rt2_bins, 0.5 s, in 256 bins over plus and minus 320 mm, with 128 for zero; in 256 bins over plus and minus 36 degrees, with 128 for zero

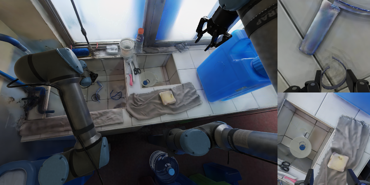R 418 -397 693, 0 0 -100, -88 -47 0, 55. L 654 306 33, 2 4 -100, -87 50 0, 41. Camera 73 -1 1060, 36 -14 -92, -17 -98 8

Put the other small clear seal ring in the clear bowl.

0 128 128 128 128 128 128 96 129 114 142 128 127 125 253
